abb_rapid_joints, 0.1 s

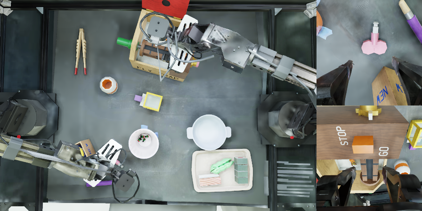R joints -28 7 3 6 54 -12, 208 -30 180, 13 41 -90, -96 29 0, 46. L joints -24 4 30 -1 54 10, -138 168 61, -3 -3 -100, -83 56 1, 63. Camera -8 -1 910, 6 0 -100, 1 -100 0
T_ROB_R: MoveAbsJ [-28.3,7.4,3.1,5.9,53.8,-12.3], vmax, fine, tool0;
T_ROB_R: g_MoveTo 46.3;
T_ROB_L: MoveAbsJ [-24.0,3.8,29.9,-1.2,54.1,9.9], vmax, fine, tool0;
T_ROB_L: g_MoveTo 63.5;

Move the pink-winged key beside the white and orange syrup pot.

T_ROB_R: g_MoveTo 47.0;
T_ROB_L: MoveAbsJ [-25.3,4.0,30.1,-1.2,52.3,11.4], vmax, fine, tool0;
T_ROB_L: g_MoveTo 64.2;
